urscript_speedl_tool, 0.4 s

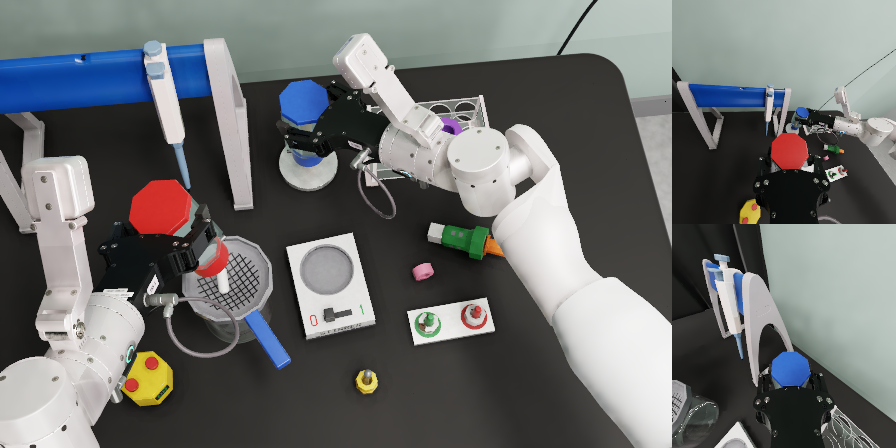R -37 858 518, -75 39 54, 58 1 81, 58. L -158 713 309, 18 50 85, 97 -24 -6, 58. Camera 1007, 0 92 39, 100 0 0

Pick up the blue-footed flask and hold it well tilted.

speedl(in_tool([0.189, -0.001, -0.076, 0.00, 0.00, 0.00]), a=5) # right
rq_move(95) # right
speedl(in_tool([0.000, 0.000, 0.000, 0.00, 0.00, 0.00]), a=5) # left
rq_move(93) # left
